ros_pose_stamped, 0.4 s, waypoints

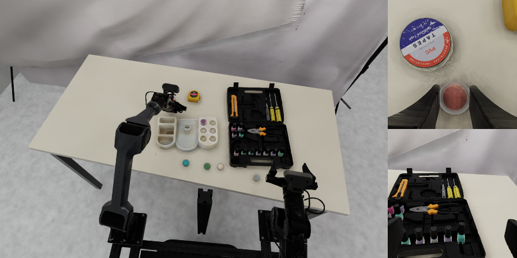R 175 -314 188, 96 -19 -23, -19 -98 2, 100. L 554 134 23, 44 -11 -89, -25 -97 0, 27. Camera -132 15 962, 51 1 -86, 0 -100 -2
right_pose: {position: {x: 0.1754, y: -0.3137, z: 0.1876}, orientation: {x: 0.781, y: -0.069, z: 0.618, w: 0.065}}
right_gripper: {position: 0.0998}
left_pose: {position: {x: 0.5538, y: 0.1344, z: 0.0234}, orientation: {x: 0.965, y: -0.121, z: 0.233, w: 0.029}}
left_gripper: {position: 0.0269}

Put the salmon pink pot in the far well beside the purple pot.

right_pose: {position: {x: 0.1754, y: -0.3137, z: 0.1876}, orientation: {x: 0.781, y: -0.068, z: 0.618, w: 0.065}}
left_pose: {position: {x: 0.5341, y: 0.0963, z: 0.0802}, orientation: {x: 0.965, y: -0.146, z: 0.215, w: 0.033}}
left_gripper: {position: 0.0214}
